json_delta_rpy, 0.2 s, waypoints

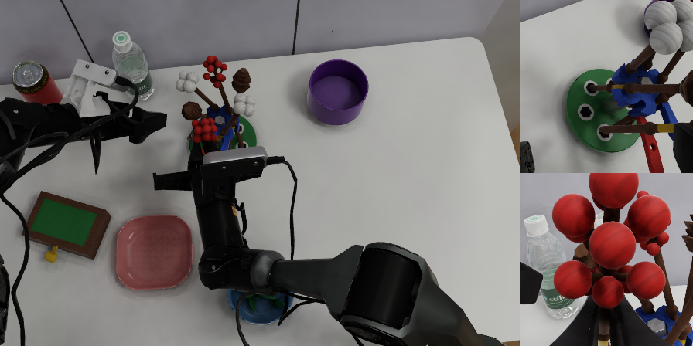R 398 48 192, 98 11 -15, 8 -98 -18, 7. L 458 142 172, 34 -67 -66, -53 -72 45, 85. Camera 17 -1 1018, 35 -4 -94, -12 -99 0

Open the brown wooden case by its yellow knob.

{"right": {"position": {"x": 15.0, "y": 4.4, "z": -28.6}, "rotation": {"roll": 0.6, "pitch": -1.4, "yaw": -0.4}, "grip": 0.00}, "left": {"position": {"x": -1.0, "y": 0.7, "z": -20.7}, "rotation": {"roll": -2.1, "pitch": 0.1, "yaw": -1.3}}}
